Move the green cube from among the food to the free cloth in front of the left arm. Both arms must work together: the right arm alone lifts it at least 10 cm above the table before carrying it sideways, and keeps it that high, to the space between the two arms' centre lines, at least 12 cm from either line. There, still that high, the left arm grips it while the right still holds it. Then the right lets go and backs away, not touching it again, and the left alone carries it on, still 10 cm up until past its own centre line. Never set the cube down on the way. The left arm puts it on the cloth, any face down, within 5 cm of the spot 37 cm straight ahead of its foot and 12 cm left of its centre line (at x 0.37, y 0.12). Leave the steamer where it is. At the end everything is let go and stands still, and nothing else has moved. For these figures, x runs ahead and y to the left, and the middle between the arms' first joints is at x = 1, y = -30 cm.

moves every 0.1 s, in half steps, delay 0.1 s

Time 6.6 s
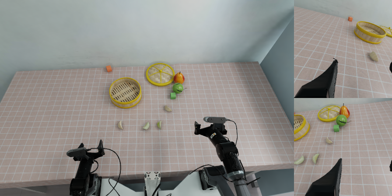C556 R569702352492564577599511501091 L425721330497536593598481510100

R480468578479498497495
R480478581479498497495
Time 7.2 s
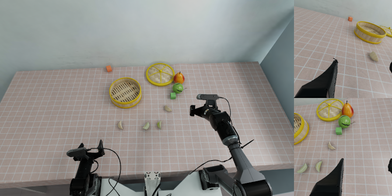C556 R564699370493576565600509500086 L425721330497536593598481510100

R474512580483498496495
R474516577483498496494
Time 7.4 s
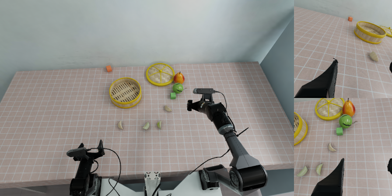C556 R562700377493579561600509500082 L425721330497536593598481510100

R474522577483500496500
R472530574483500496500
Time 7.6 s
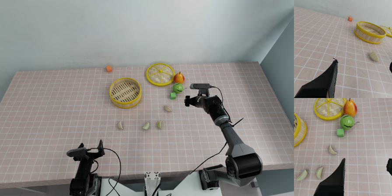C556 R560702383493582557600508500078 L425721330497536593598481510100

R470534573483500496500
R472538569485500495495
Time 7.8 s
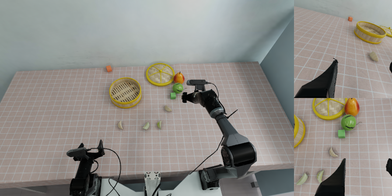C556 R557705389494585553600507500078 L425721330497536593598481510100

R471542567485500495495
R473546563488500495495
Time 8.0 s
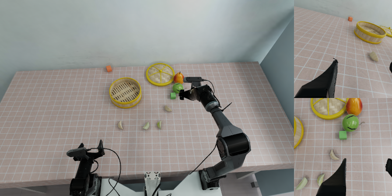C556 R554709396495587548600506499073 L425721330497536593598481510100

R471550562488500495500
R473554558488500495500
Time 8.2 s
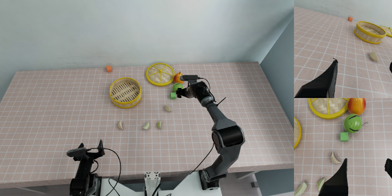C556 R552713400496589546600505499072 L425721330497536593598481510100

R472556556486500493500
R473560552486500493500
